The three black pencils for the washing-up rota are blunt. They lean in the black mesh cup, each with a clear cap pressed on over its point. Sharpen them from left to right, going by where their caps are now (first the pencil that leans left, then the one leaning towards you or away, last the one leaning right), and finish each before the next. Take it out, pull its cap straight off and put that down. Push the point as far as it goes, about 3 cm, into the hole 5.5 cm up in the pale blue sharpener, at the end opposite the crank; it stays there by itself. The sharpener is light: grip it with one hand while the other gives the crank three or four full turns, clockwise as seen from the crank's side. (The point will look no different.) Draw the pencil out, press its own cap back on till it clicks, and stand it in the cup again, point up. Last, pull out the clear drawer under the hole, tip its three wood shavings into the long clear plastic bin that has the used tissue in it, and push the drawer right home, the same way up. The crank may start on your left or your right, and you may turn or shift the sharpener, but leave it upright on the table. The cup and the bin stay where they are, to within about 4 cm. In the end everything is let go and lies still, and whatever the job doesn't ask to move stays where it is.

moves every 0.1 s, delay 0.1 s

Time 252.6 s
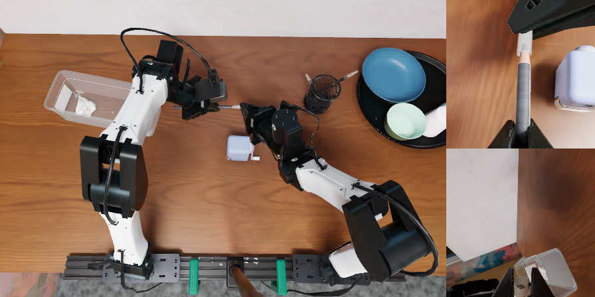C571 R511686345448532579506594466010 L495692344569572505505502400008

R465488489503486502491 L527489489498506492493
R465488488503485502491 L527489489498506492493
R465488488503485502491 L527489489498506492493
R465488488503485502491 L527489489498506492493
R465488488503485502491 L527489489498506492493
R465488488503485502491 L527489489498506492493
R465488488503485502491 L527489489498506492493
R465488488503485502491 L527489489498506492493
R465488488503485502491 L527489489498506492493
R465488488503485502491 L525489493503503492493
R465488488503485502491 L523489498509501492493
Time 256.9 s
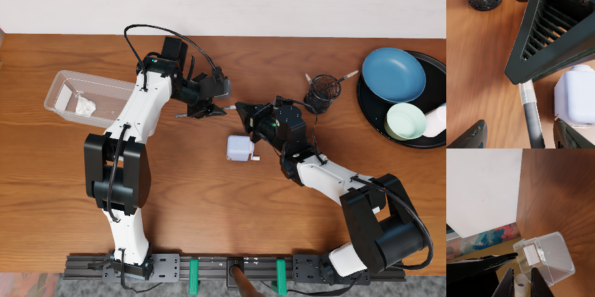C571 R508685345436528571509595471010 L499688343574567501499502400043

R505505502 L470452503504496493500
R505505502 L465455501505493490500
R523489513502502499491 L458463498504488484500
R539471523506502499491 L455471494503485480500
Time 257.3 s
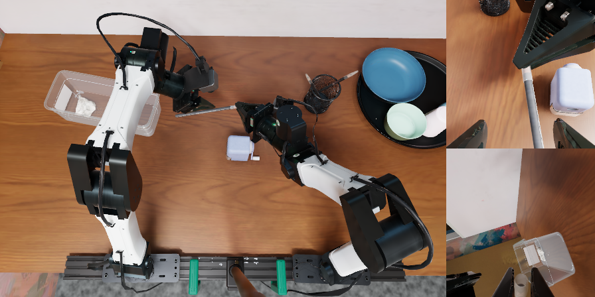C571 R509686346436529571509595470010 L489675343577563509507505400043

R552455519511505490491 L453476493501483477500
R552435510518506482491 L454476490500483476500
R549422500523506476491 L471478492499489481500
R551421500525508472491 L487481493498494486500
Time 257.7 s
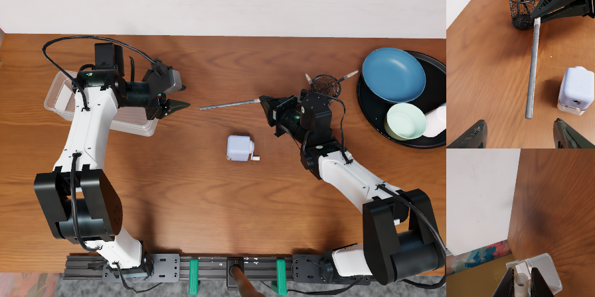C571 R527677348446535577521594472010 L473670342584548527527506404043

R554428499524510469491 L499498499497499492500
R556433499523511467491 L502514502494501496500
R557437499523512466491 L501515503495501497500
R557441499522512466491 L500513504495501497500
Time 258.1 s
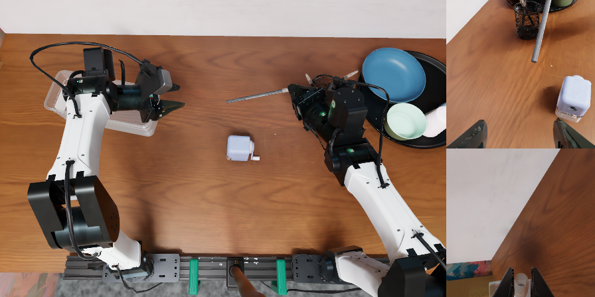C571 R544661347464533587548587487010 L474669341585545527528504404043

R556454498520512465491 L500510503496501497500
R556466498518512465491 L500508503497501497500
R554472498516512465491 L500508503497501497500
R553476498516513465491 L500508503497501497500
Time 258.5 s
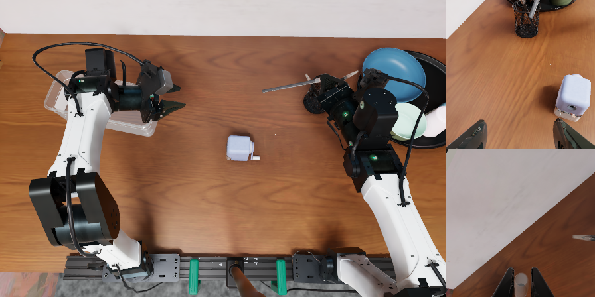C571 R561650347484525596573568495010 L474670341585545526528503404043

R552481496515513465491 L500507503497501497500
R552486495513513465491 L499507503497501497500
R549504499509512468491 L499507503497501497500
R545520502505511470491 L500507503497501497500
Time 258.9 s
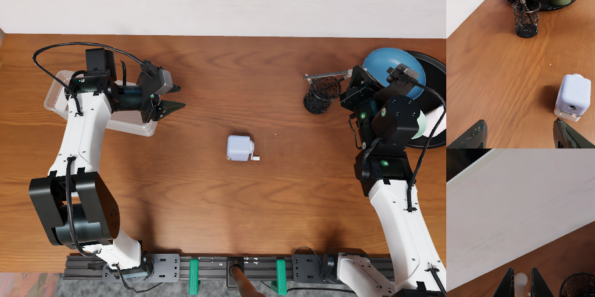C571 R577643347502508600591541495010 L474670341585545526528503404043

R526540503500507479491 L500506503497500497500
R509552502496503488491 L500505502497500497500
R501551500496501495491 L499506502497500497500
R500546499497501498491 L499506502497500497500
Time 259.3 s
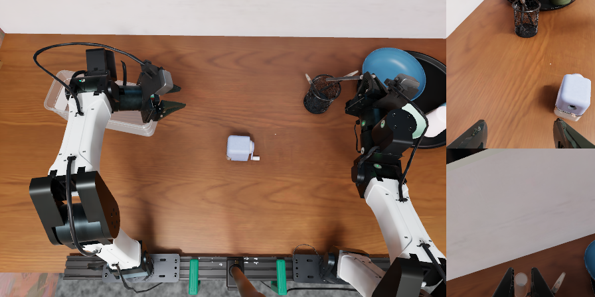C571 R583656348507504600596525492010 L474670341585545526528503404043

R501544503497502499491 L499506502497500498500
R502543507497502500491 L499506502497500497500
R503541510497502500491 L499506502497500497500
R502540510 L499506502497500497500
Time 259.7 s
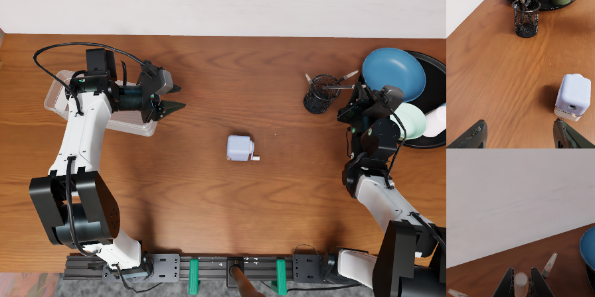C571 R583669351508505600597524491010 L474670341585545526528503404043

R501538510 L499506502497500498500
R500537509 L499506502497500498500
R498531511499501501491 L499505502498500498500
R497523514501501501491 L499505502498500498500
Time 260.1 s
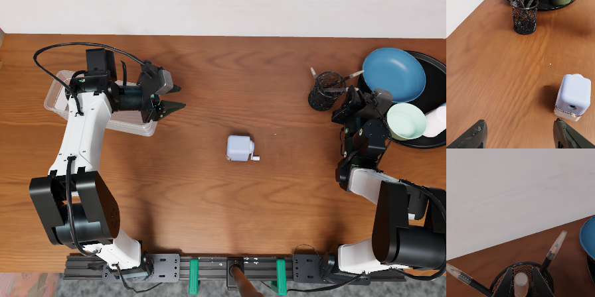C571 R584679355508504600597524491010 L474670341585545526528503404043

R497511511 L499505502497500498500
R498499509 L499505502497500497500
R498496504502501501491 L499506502498500498500
R497503499500501501491 L499505502497500498500
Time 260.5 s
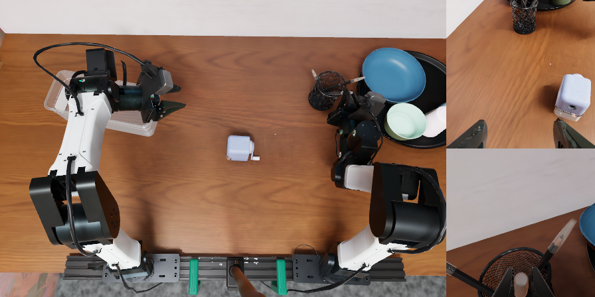C571 R584684356509506599597523490010 L474670341585545526528503404043

R496504499 L499506502497500498500
R496503499 L499505502497500498500
R497503498 L499505502497500498500
R497503499 L499505502497500498500
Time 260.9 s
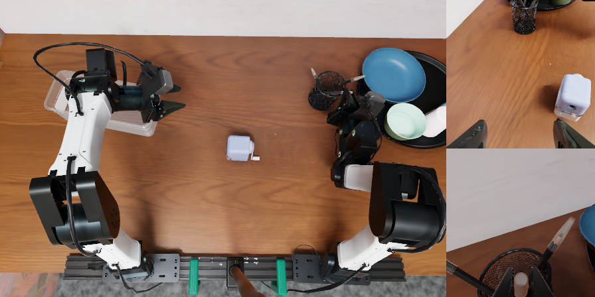C571 R584684356509506599597523490010 L474670341585545526528503404043

R497503498 L499505502497500498500
R497503499 L499506502497500498500
R497503499 L499504502498500498500
R497503499
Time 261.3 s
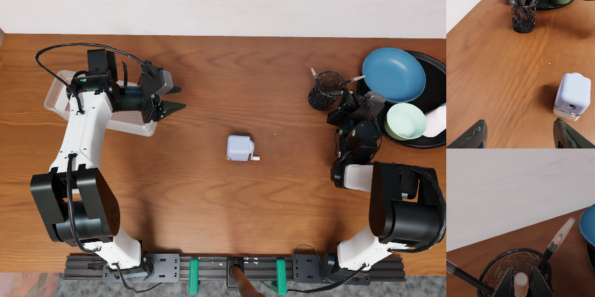C571 R584684356509506599597523490010 L474672342586545525528501404043

R497503499
R497503499
R497502498
R498502499
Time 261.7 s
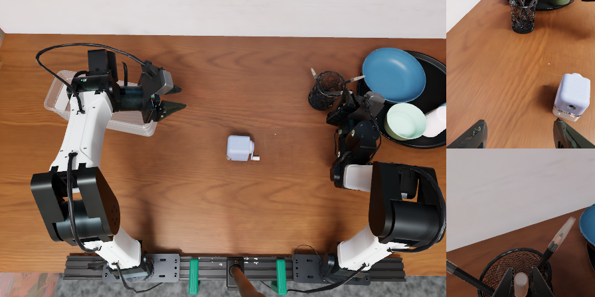C571 R583685356509506599597523490010 L474672342586544525527501404043

R499502499
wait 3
R502487502503499500491
R504474505506499500491
R504474505506499500525
R503474505506499500525
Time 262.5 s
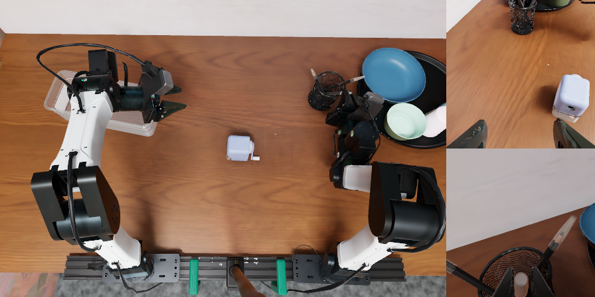C571 R583685356509506599597523490016 L474672342586544524527500404043

R502475505506499500518
R503476505505499500500
R503477505505499500500
R503476505506499500500
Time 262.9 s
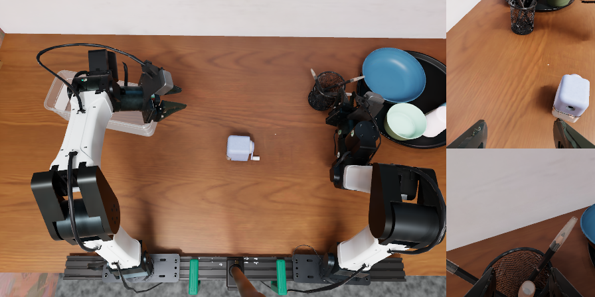C571 R583684356509506599597523490034 L474672342586544524527500404043

R503476505506500500500
R503476505506500500500
R502480491504500500500
R500485477503500500500
R499486467
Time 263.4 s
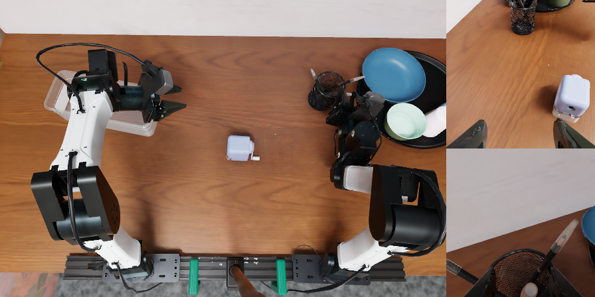C571 R583683353509505599597523490034 L474672342586544525527500404043

R499488465
R507486465499491502500
R515488464496482505500
R519484471496475505500
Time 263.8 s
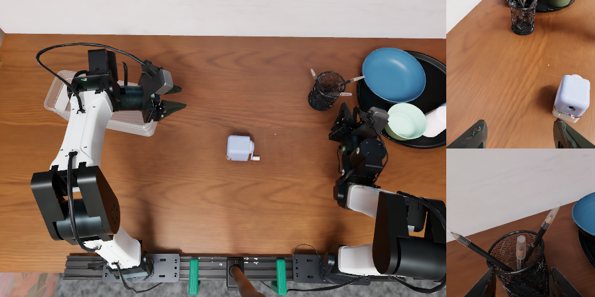C571 R587683341506512599596525491034 L474672342586544525527501404043

R511480479498467505500
R504493503496464506500
R502499524497463506500
R501506539497466505500
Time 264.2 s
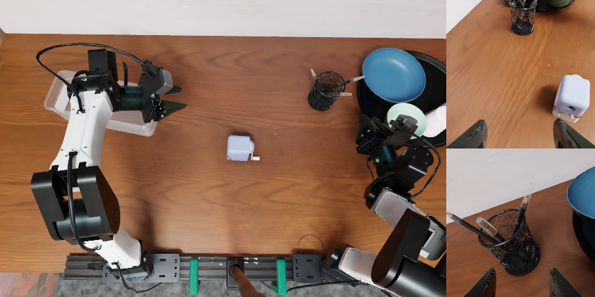C571 R595686340479522595592537511034 L474672342586544525527501404043

R503507542499470504500
R504500546502473502500
R505498547502475502500
R503491531505482500500
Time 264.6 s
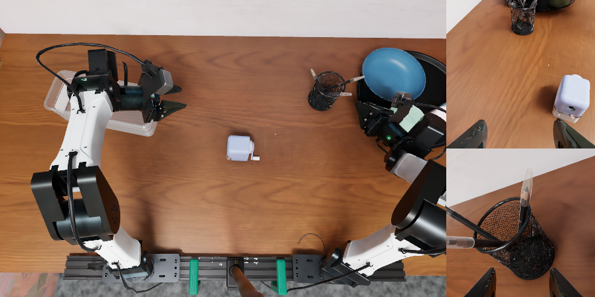C571 R596695355453528584582549530034 L474672342586544525527501404043

R501484516508488498500
R498488502506493498500
R499496499503497499500
R500499498
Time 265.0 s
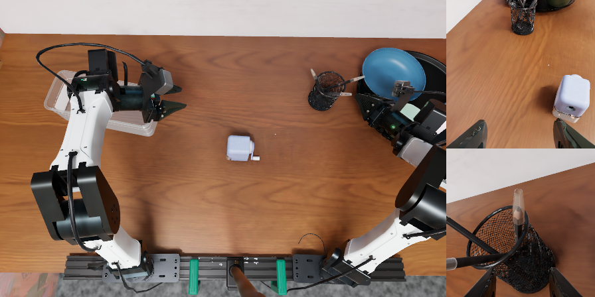C571 R597694358448526581580547537034 L474672342586544525527501404043

R500499498
R500499498
R500500498
R500500498
R500500498
R500500498
R500500498
R500499498
hold
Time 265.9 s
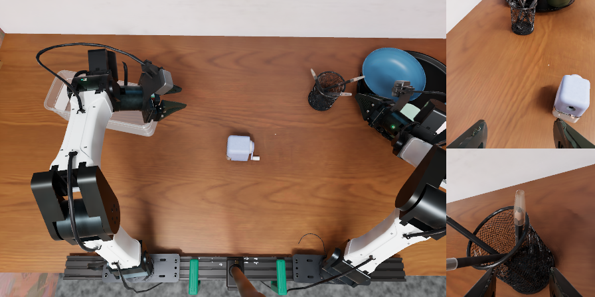C571 R596694358447525581580546538034 L474672342586544525527501404043

hold
hold
hold
hold
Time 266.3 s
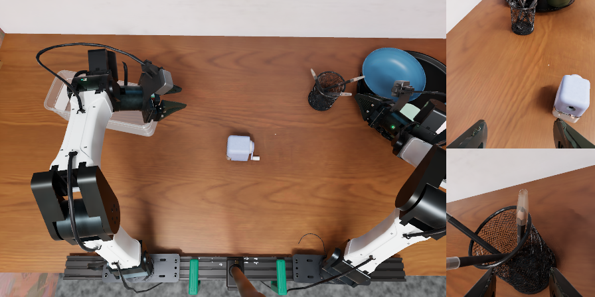C571 R596694358446525581580546539034 L474672342586544525527500404043

hold
hold
hold
R499495513498499501500
R497489526497498502500
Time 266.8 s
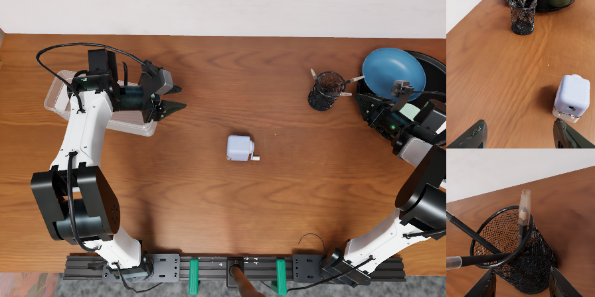C571 R596694358446526580579548538034 L474672342586544525527500404043

R500485528
R496481531501499499500
R495485529
R497489525499501500500
